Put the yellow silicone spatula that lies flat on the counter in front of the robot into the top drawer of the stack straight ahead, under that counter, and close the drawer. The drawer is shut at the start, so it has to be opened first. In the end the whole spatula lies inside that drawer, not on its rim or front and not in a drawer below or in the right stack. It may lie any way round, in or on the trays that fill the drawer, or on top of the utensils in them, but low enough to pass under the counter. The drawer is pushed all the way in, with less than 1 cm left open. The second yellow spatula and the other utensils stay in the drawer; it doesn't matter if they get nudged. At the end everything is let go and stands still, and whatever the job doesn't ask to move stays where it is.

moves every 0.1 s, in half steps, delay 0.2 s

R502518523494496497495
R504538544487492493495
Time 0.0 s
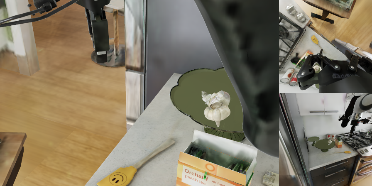C531 R481578415499598519478481596088e362512410

R506556564482488490488
R505566574478488486492
R502566576476488484494
R496550557482492487500
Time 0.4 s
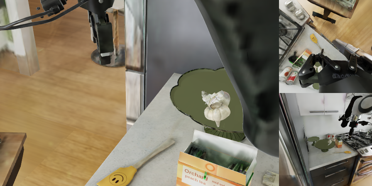C531 R483583421500599515473486595078e362512411

R495546552482492487492
R496546551480492486492
R499552559478492483494
R496542551482494484500
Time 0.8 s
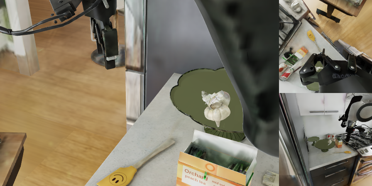C531 R484593433505600504466498594067e362512413

R498546555482492484493
R502550554482490484493
R505556559479490484494
R504550550482492487500
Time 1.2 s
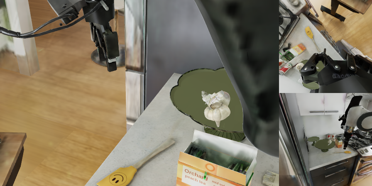C531 R484601442511599495461509592059e362512415

R506556552480490486493
R509560552479488484493
R512568558478486483493
R508556548482490487500
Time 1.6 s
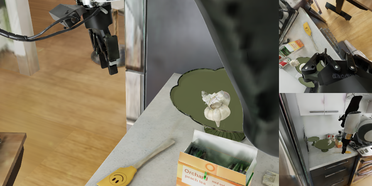C531 R484609450518597486456521587052e364512418

R509560547480488486495
R512564544478486483495
R513568545476486481500
R512578547473484481500
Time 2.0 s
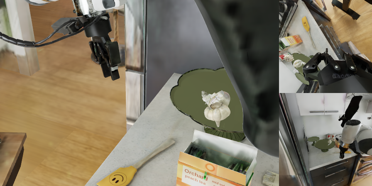C531 R484617456525594477452532582049e369512420

R514584543472482480500
R515574533478484483500
R518578527475482483494
R518582521472480480494
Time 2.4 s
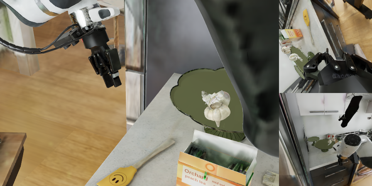C531 R485629463537586465448551569048e378513424

R518566516478486483500
R514572512475486483500
R518574507469484480500
R517552509475486483500
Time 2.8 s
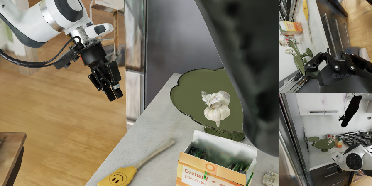C531 R486641465548577458447563556041e389516427

R517558514475486483500
R520552514475486483500
R520550514475486483500
R515538513482492487500
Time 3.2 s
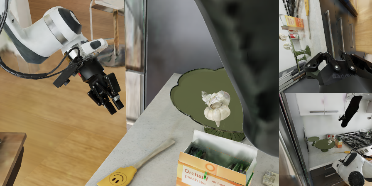C531 R487650465558566453448575541041e399520430

R515534513485492487500
R518526510487494487500
R518524507487494487500
R517522506489494489500
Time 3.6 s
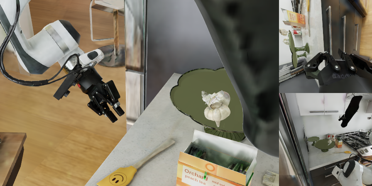C531 R488657466564559451449580531041e407524434

R515520504490494490500
R514516506490496490500
R514514506490496490500
R514514506490496490500
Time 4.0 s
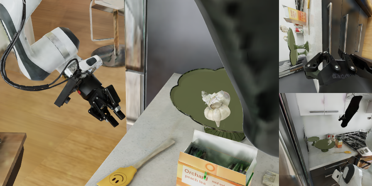C531 R488661466567555450451583525041e411528436

R514510506493496490500
R513506504496498493500
R513500504499500493500
R513496504499500493500
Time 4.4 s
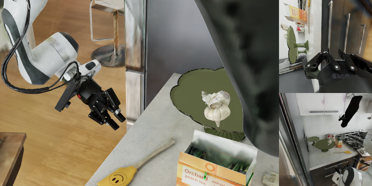C531 R488663466569551449452585521041e413530438

R513492504499500493500
R510494504
R507496504
R504498501
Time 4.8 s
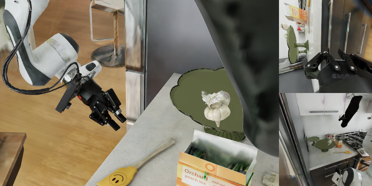C531 R489663466570550449453586521041e414530439

hold
hold
hold
hold
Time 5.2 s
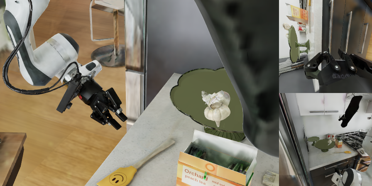C531 R490663467571549449455587520041e414531439

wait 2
R524510485
R549518470
R546520470
R547530468
R547536471506502506500
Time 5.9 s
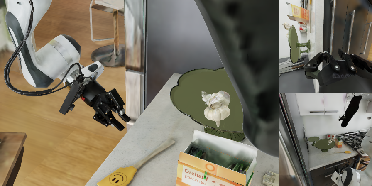C531 R495663463572546448457588519041e415532439

R544538474506500506500
R541538477506500506500
R529532483506500506500
R516526493506500506500
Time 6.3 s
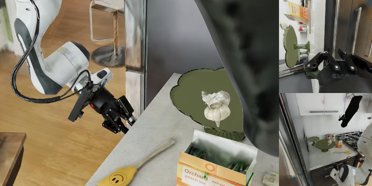C531 R501666458572546448457588518041e419534438

R507518502506500506500
R501512504506498506500
R501510504506498506460
R500510503506498506460
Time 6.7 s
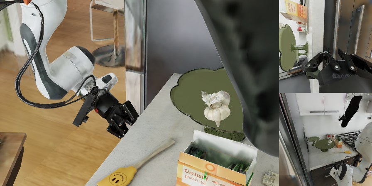C531 R503668457571546447457588519041e421536438

R500510503506500506461
R500506500504500504472
R500504500503500503482
R501502499503500503486
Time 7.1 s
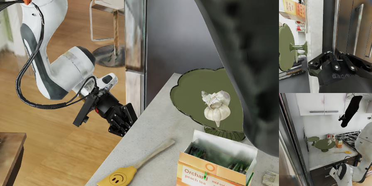C531 R503669458571548448455587520014e421536438

R501502499503500503486
R501502499503500503486
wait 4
R484502507
R469502514
R442502526
R415502538
R390502551
R396502548
R386502552
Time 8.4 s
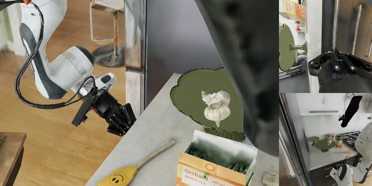C531 R501669459571548448455587520014e421536438

R382502553
R379502556
R400502547
R397502547
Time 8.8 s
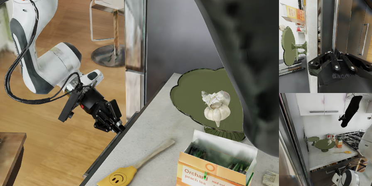C531 R488669465571548448455587520014e417534441

R397502547
R392502549
R407502542
R402500545
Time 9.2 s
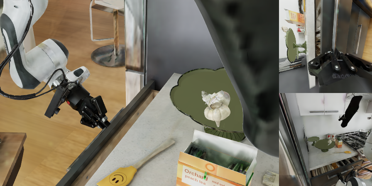C531 R478669469571548448455587520014e414534444

R402500545
R406500544
R412500541
R419500537
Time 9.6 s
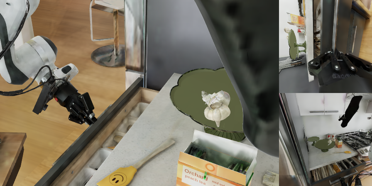C531 R466669475570549448455587521014e411533448

R430500532
R443500527
R452500522
R460500519
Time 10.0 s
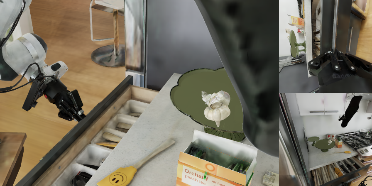C531 R457669479570549449455587521014e409533450

R462500518
R462500518
R466500516
R466500516
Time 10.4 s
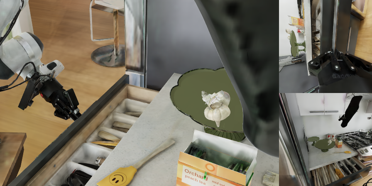C531 R455669480570550449454586521014e408533451

R464500518
R467500515
R470500515
R473500512
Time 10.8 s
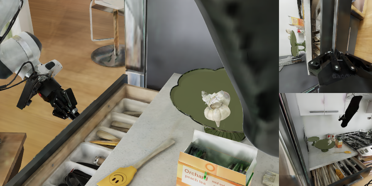C531 R453669481570550449454586521014e408533452

R474500511
R476500512
R477500511
R477500511
R483500508
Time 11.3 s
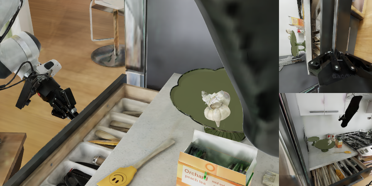C531 R453669481570550449454586521014e408533452

R489500505
R494500503
hold
R504500499
